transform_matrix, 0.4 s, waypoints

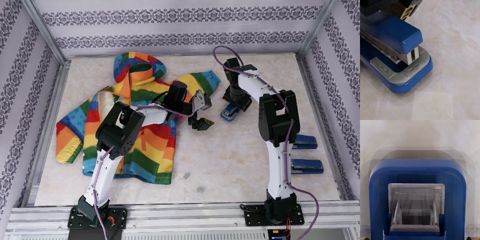R 451 -231 22, 14 -16 -98, -65 -76 3, 55. L 385 -111 55, 2 -92 -39, -100 -3 2, 85. Camera -150 8 953, 49 1 -87, -2 -100 -1
right matrix: 0.748 -0.649 0.140 0.451 -0.630 -0.760 -0.160 -0.231 0.210 0.031 -0.977 0.022; gripper: 0.055
left matrix: 0.029 -0.999 0.018 0.385 -0.389 -0.028 -0.921 -0.111 0.921 0.020 -0.389 0.055; gripper: 0.085

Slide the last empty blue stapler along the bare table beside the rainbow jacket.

right matrix: 0.420 -0.902 0.105 0.419 -0.868 -0.432 -0.244 -0.245 0.265 0.011 -0.964 0.057; gripper: 0.040
